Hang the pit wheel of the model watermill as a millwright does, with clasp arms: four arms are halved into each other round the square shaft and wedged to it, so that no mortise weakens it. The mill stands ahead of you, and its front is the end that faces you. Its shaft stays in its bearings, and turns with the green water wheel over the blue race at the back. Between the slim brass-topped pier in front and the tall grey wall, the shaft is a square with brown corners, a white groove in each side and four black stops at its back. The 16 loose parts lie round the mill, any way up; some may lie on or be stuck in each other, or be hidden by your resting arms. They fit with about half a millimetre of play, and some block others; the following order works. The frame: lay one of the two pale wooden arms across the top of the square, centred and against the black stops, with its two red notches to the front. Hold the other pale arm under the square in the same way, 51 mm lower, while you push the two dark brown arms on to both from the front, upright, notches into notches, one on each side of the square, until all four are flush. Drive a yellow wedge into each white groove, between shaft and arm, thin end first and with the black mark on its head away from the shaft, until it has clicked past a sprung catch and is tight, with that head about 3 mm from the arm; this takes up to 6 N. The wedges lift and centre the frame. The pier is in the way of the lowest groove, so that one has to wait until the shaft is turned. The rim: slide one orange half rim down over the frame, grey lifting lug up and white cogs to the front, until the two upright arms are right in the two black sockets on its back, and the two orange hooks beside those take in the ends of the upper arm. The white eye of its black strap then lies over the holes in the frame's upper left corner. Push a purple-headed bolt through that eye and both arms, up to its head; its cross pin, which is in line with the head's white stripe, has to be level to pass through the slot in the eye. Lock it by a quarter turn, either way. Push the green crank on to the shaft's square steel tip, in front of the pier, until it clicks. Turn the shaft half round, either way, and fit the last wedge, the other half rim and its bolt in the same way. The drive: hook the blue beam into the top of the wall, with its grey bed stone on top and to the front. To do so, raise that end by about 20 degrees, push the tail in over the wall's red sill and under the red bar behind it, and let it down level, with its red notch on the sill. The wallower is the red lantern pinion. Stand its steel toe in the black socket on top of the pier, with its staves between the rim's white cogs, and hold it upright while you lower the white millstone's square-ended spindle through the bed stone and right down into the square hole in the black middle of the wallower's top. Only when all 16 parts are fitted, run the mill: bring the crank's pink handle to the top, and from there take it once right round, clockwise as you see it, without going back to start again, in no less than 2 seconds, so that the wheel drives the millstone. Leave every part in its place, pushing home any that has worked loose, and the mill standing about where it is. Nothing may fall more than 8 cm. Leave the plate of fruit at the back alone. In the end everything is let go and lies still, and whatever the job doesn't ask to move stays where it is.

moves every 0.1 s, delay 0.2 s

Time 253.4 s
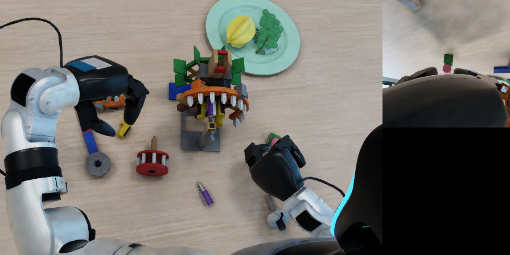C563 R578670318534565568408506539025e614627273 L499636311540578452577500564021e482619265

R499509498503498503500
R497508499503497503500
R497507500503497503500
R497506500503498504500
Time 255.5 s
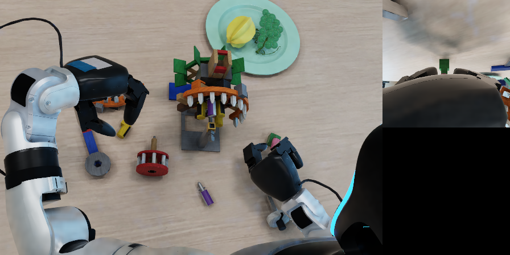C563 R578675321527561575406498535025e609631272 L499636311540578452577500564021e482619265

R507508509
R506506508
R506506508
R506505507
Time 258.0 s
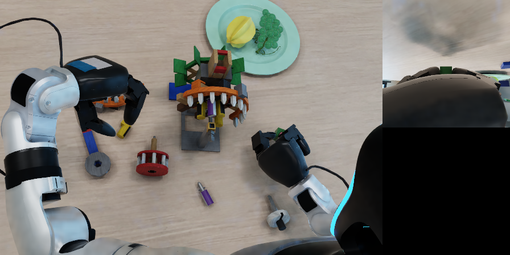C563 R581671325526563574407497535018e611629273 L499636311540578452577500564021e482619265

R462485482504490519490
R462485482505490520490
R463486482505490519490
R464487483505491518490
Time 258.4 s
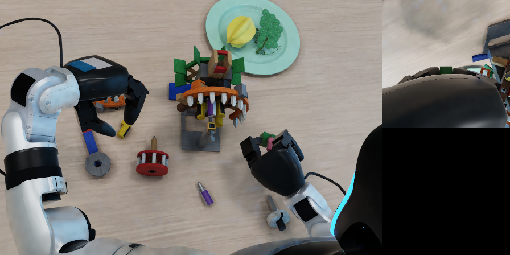C563 R567666317500564577406474522018e611630272 L499636311540578452577500564021e482619265

R473489488504494513490
R473490488504494512490
R473490487505494511490
R472491486505494511490
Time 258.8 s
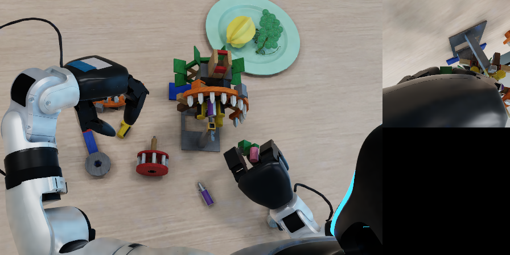C563 R556663312483560578410458513018e607633269 L499636311540578452577500564021e482619265

R482492491504496507490
R485493495503497505490
R484493496503496505490
R482493497503496506490
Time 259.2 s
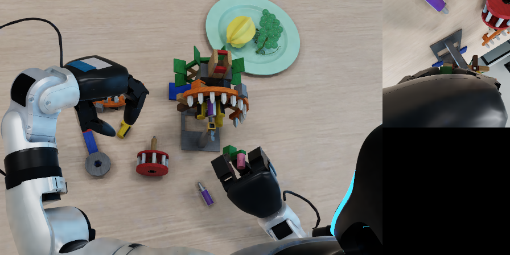C563 R551661309475557579413451508018e603635268 L499636311540578452577500564021e482619265

R486494498503497505490
R488495498502497504490
R490495498502497503490
R489496498502497503490
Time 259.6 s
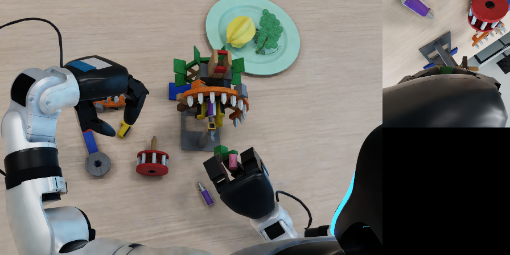C563 R546659308469553579416446503018e600636267 L499636311540578452577500564021e482619265

R489495499502498503490
R489495499502498503490
R493495499501498503490
R495496499
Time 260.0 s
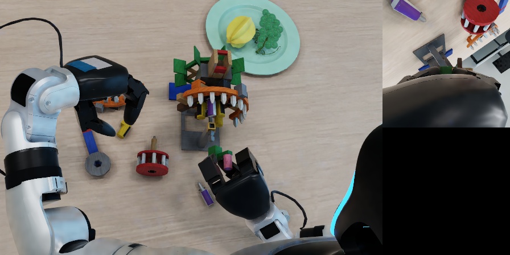C563 R543659307466551579417444501018e599637267 L499636311540578452577500564021e482619265

R497496499
R497496499
R497496499
R497496499
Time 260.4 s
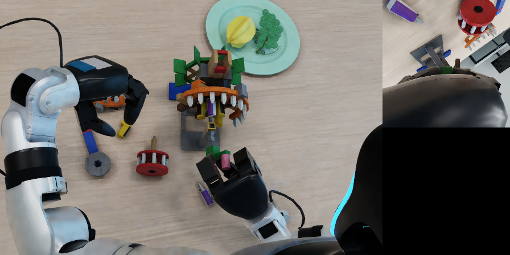C563 R543659307465551579417444500018e598637267 L499636311540578452577500564021e482619265

R497497499
R498497499
R498498500
hold
hold
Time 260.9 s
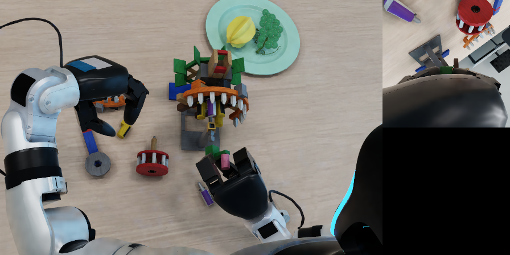C563 R542658307464551579418443500018e598637267 L499636311540578452577500564021e482619265

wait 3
R500501504
R500501507
R500502507
R501503504
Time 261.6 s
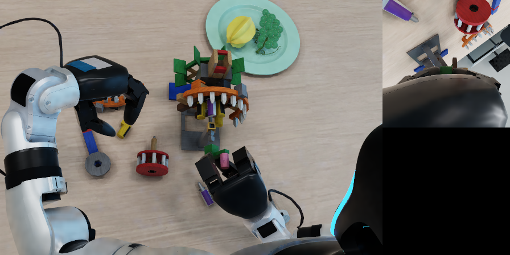C563 R541657308464549579418442498018e598637268 L499636311540578452577500564021e482619265

R501502502
R501501501
R501501501
R501502504
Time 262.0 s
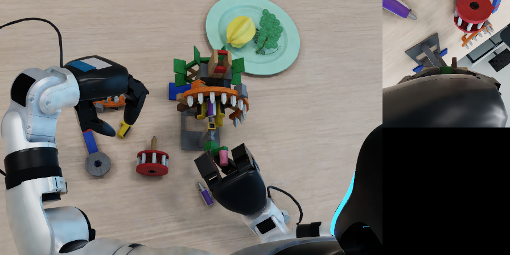C563 R541658309464550579418443498018e598636268 L499636311540578452577500564021e482619265

R501501507
R501501506
R501501506
R501501507
R500500505
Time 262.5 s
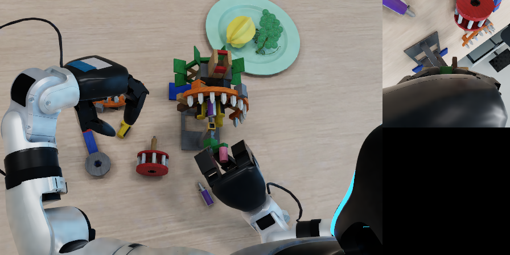C563 R541658311464550579418442499018e597636269 L499636311540578452577500564021e482619265

R500500504
R500500504
R500500504
R500500503
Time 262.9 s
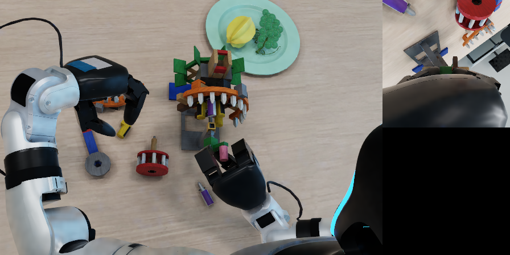C563 R541658311464550579418442499018e597636269 L499636311540578452577500564021e482619265

R500500503
R500500503
R500500503
R500500503
R500500503
R500500503
R500500503
R500500503
R500500503
R500500506
R500500508
R501500510
R501499512499500500490
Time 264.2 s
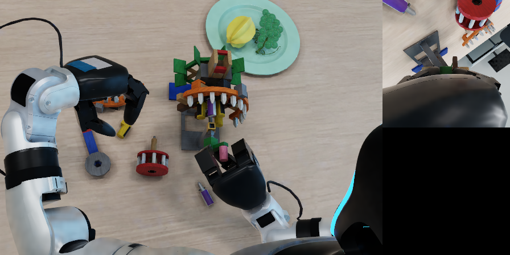C563 R541658312463550579418442498018e597636269 L499636311540578452577500564021e482619265

R501500510
R501500508
R501500506
R501500503
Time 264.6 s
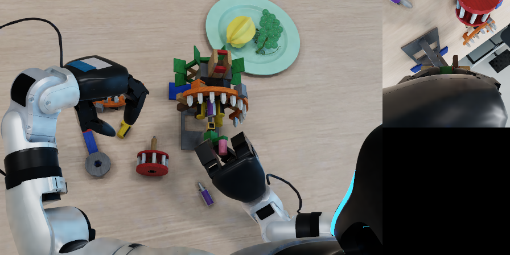C563 R541658315463550578418442498018e597636271 L499636311540578452577500564021e482619265

R501500502
R501500502
R501500502
R501500502
R501500502
R501500502
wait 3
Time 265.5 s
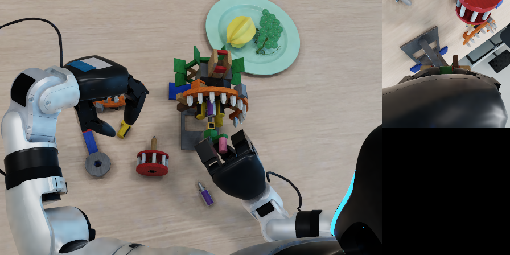C563 R541658315463550578418442498018e597635271 L499636311540578452577500564021e482619265

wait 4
R501500501499501500522
R500500501499501500522
R500500501500500500514
R500500498500499501511
R500500498500499501508
R500501499500500500507
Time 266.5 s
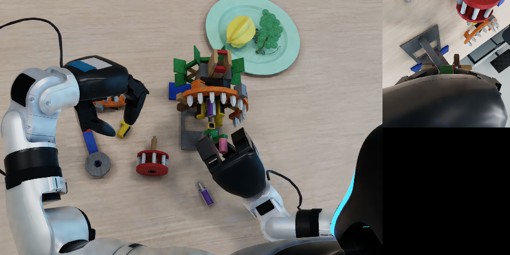C563 R541658316463550578418442499027e597635271 L499636311540578452577500564021e482619265

R500501499500500500506
R500501499500500500505
R500500499500500500505
R502497495500500500505
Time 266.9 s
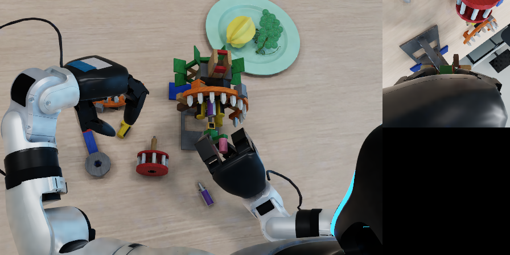C563 R542658316463550578419442499029e597635271 L499636311540578452577500564021e482619265

R504495491
R505489482500499500494
R506485476499499501494
R506477465494497504500
